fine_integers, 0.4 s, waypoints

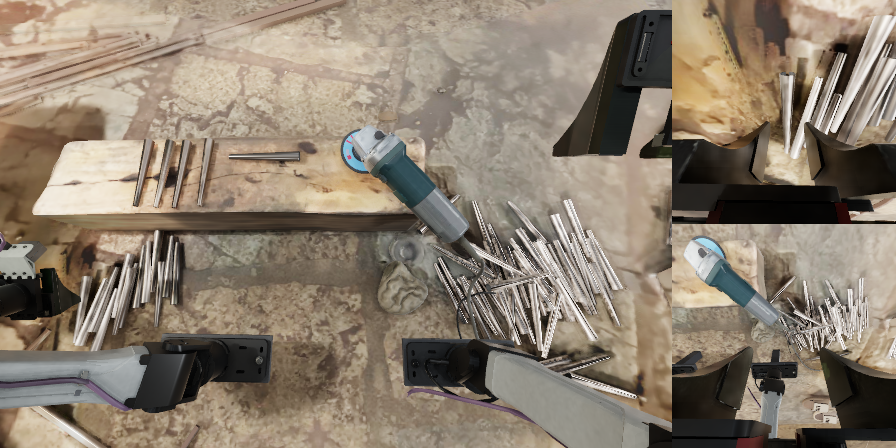R 273 -279 457, 47 -2 -88, -2 -100 1, 87. L 99 639 57, 34 1 -94, 4 -100 0, 45. Camera 113 4 703, 27 1 -96, 2 -100 0
27291,-27879,45736,30312,-194,7533,8700,9923,63855,5661,-30892,-548,-5367,4501

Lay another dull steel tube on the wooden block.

27277,-27874,45750,30313,-189,7539,8700,9905,63673,2868,-30966,-569,-5379,3322
